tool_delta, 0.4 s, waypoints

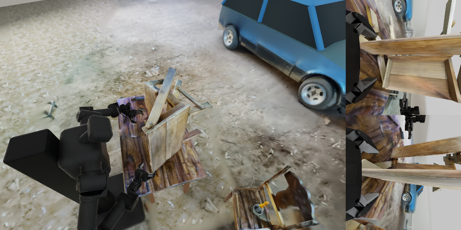R -169 1235 526, 49 21 85, 87 0 -50, 105. L -298 1219 980, 87 20 -46, -47 0 -88, 107. Camera 1431, 0 76 65, 100 0 0

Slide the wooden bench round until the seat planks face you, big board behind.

R501494504500500500499 L499492499501499499500
